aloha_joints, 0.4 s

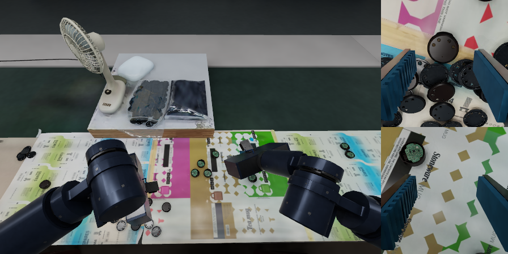R joints 146 -103 24 61 24 -73 -136, 556 -68 74, 50 20 -84, 37 -93 -1, 44. L joints -124 -89 146 -91 -31 108 10, 422 232 41, -1 0 -100, -94 -33 1, 43. Camera 291 95 610, 59 -1 -81, -1 -100 1
[-2.168, -1.550, 2.546, -1.586, -0.533, 1.892, 0.175, 0.47, 2.549, -1.798, 0.423, 1.063, 0.412, -1.275, -2.378, 0.48]

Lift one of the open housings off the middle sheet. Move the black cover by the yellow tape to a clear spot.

[-2.168, -1.550, 2.545, -1.586, -0.527, 1.891, 0.172, 0.47, 2.631, -1.978, 0.356, 0.652, 0.479, -0.999, -2.462, 0.48]
